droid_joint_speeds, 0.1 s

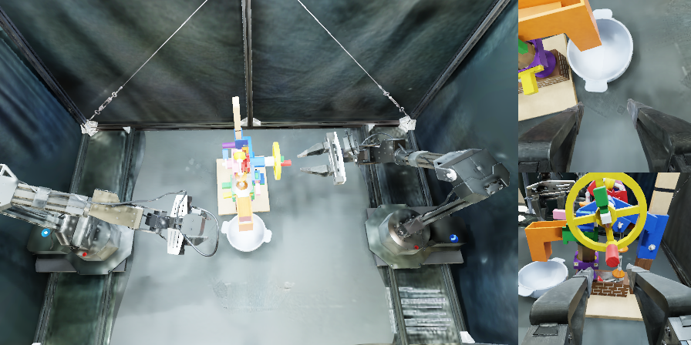R joints -65 -3 56 106 77 -151, 174 -154 205, -10 99 -2, 99 10 11, 32. L joints -5 -22 49 19 24 -9, 0 124 144, 8 -65 -76, -97 12 -20, 44. Camera -251 -6 1043, 43 -2 -90, -2 -100 2

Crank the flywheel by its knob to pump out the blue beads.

[0.10, 0.15, 0.02, 0.25, 0.07, -0.01, 0.46, 0.00, 0.00, 0.00, 0.00, 0.00, 0.00, 0.26]
